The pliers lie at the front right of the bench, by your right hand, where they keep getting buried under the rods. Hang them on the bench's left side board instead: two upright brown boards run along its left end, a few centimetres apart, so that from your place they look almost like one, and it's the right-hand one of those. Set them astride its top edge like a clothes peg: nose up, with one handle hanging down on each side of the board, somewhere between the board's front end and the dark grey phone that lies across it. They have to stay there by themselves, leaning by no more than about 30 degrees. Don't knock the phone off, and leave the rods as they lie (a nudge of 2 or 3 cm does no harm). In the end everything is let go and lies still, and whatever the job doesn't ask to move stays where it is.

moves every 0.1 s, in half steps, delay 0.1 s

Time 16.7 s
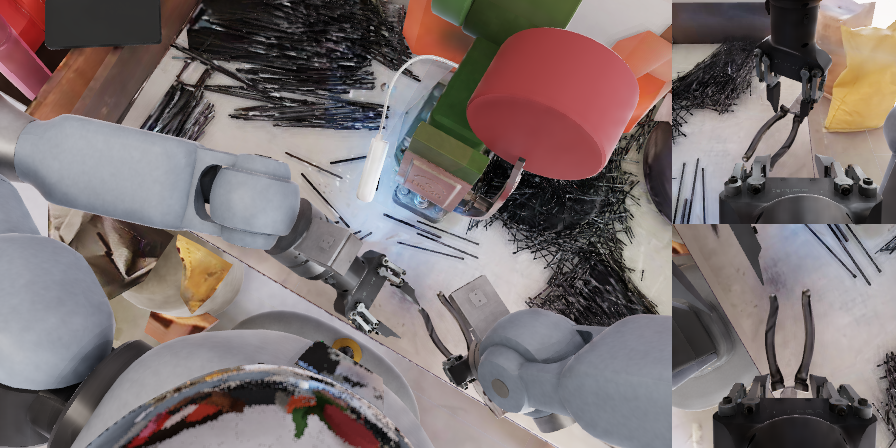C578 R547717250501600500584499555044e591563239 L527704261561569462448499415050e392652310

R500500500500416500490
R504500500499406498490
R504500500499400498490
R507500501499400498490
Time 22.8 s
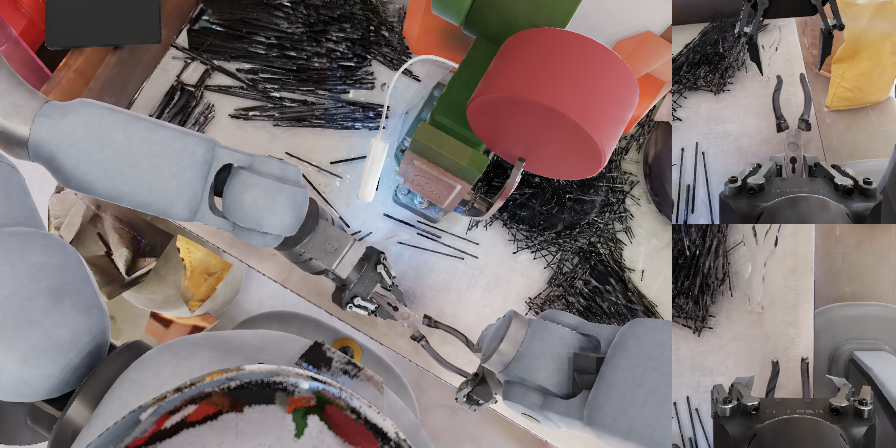C578 R550712247499600500449500414078e589556233 L524715266556574464441505419023e395645316

R514486492e485476481 L455486538510506502490
R515484489e482474480 L447482539510508502490
R516484491 L454482540510506502490
R509492496 L454484540510506502490
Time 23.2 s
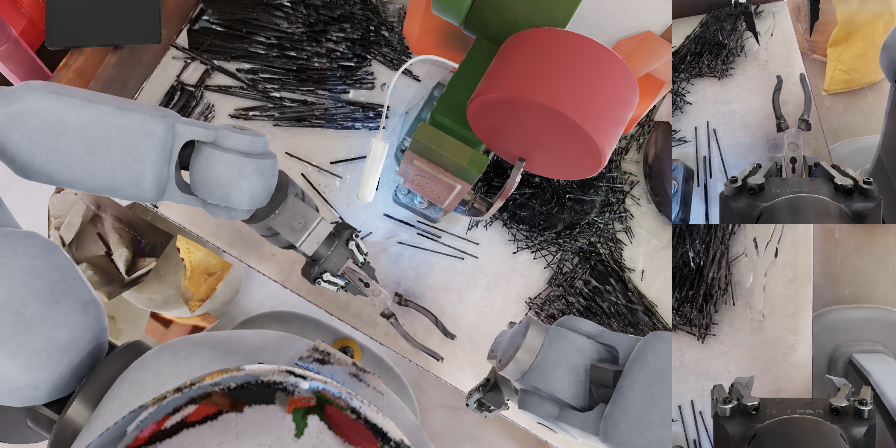C578 R552709245499600500448500414078e587552228 L514712274553578466437509423023e386634312

R504498498 L451482542512508501490
L452484544512506501490
L453482543512506501490
L450480544512506501490
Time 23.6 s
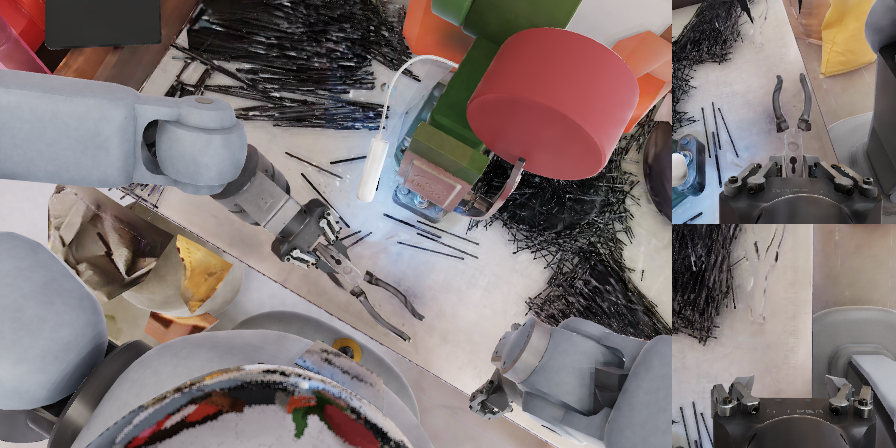C578 R553708245499600500448500414078e586550227 L504709282550581469433513427023e378626306

L452482545512506501490
L452482544512506501490
L449480547512508503490
L450480549512508503490
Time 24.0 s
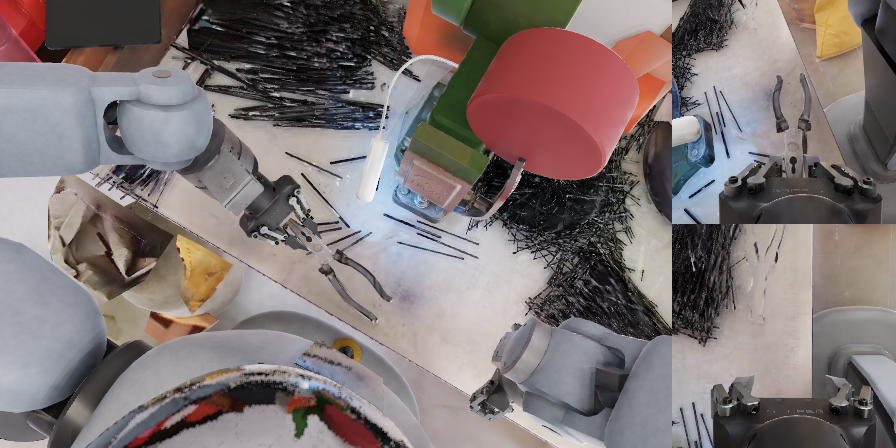C578 R553708245499600500448500414078e586550227 L493706289547584472429518432023e371618298

L450478551514508502490
L446478551517508503490
L449478552517508503490
L450474549517508503490
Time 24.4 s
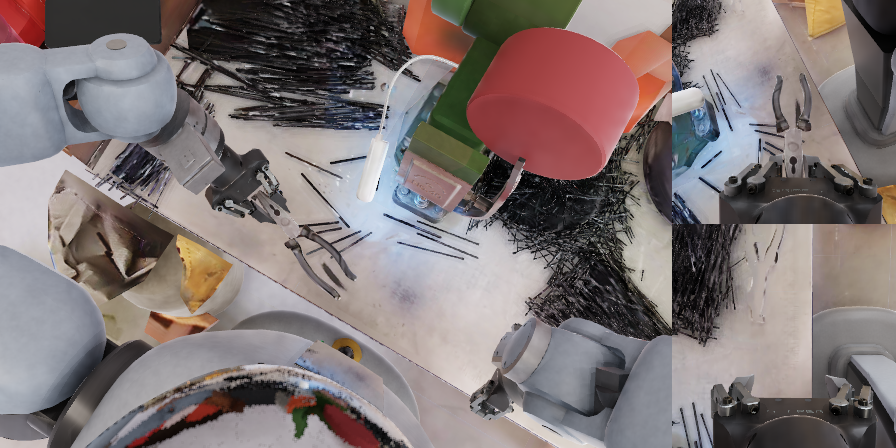C578 R553708245499600500448500414078e586550227 L482702298543587478423522440023e366612289

L448472550518510505490
L447472548518510505490
L448470550520510504490e487464456
L447466548522512505490e488460455
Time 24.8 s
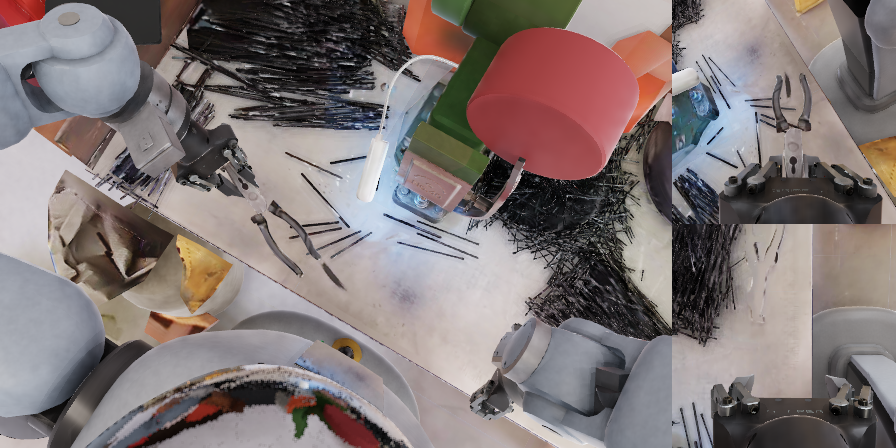C578 R553708245499600500448500414078e586550227 L471697307538591485418526449023e362607281

L448470541520512506490
L449468538522512505490
L450462540525514506490
L462466532520512504490
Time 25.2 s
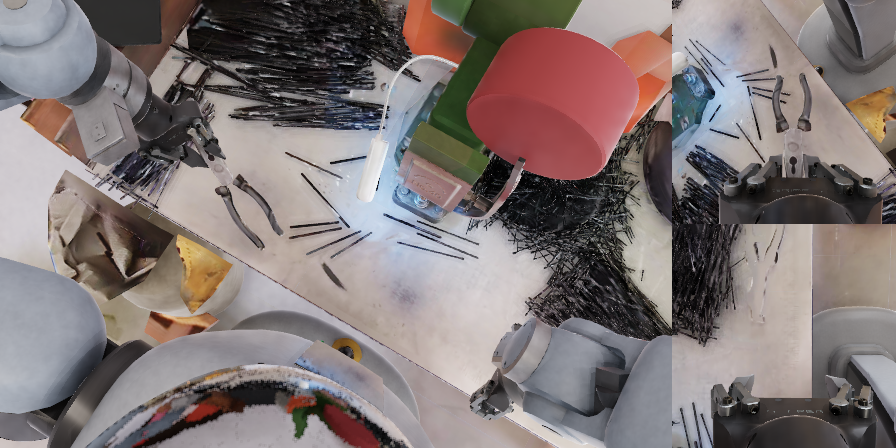C578 R553708245499600500448500414078e586550227 L460690315533594496412530462023e360601271

L464464532522514505490
L455458536527518507490
L468468527520512504490
L473466523520512504490e500480456
